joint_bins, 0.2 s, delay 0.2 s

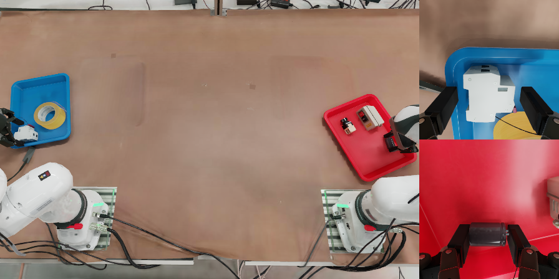R joints -9 0 -26 -169 3 171 -136, 267 -717 21, 1 0 -100, 99 14 1, 47. L joints 41 11 5 -149 -7 160 -52, 305 845 38, 1 0 -100, 97 23 1, 83. Camera -51 21 1033, 31 2 -95, 0 -100 -2

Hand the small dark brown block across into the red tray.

128 128 128 128 127 128 129 222 127 128 130 129 131 126 125 131
